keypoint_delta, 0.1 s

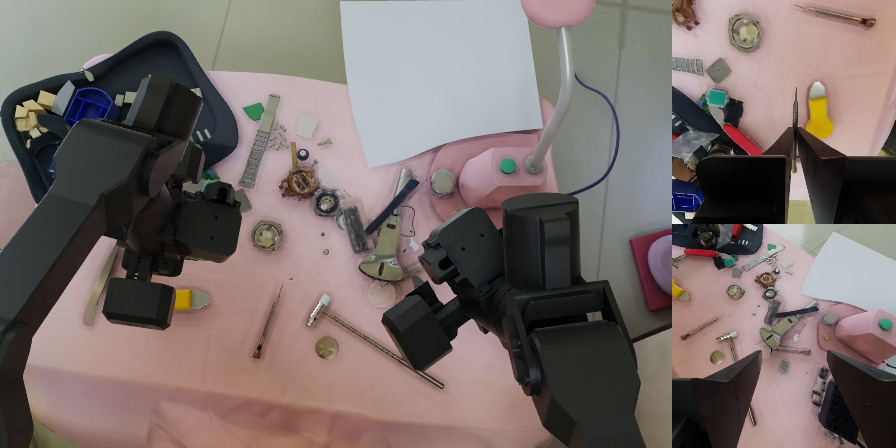R 108 791 209, -33 80 50, 82 -3 58, 60. L -176 847 238, 0 100 -2, -14 -2 -99, 3. Camera 917, 0 95 30, 100 0 0

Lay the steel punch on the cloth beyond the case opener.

R479539482488504456471507489 L505521530500499505499499496
